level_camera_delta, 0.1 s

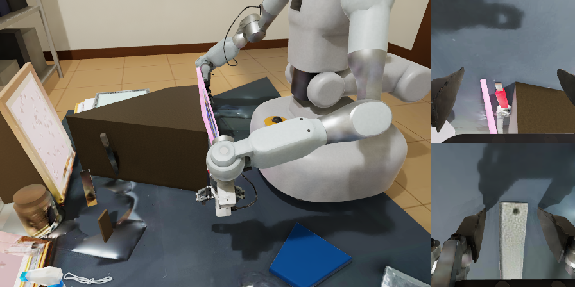R -65 805 1616, 0 100 4, 99 0 12, 52. L 12 691 706, -4 90 43, -100 0 -9, 92. Camera 818, 0 54 84, 100 0 0

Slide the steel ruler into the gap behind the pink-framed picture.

R500501499500500500458 L500500500500500500500
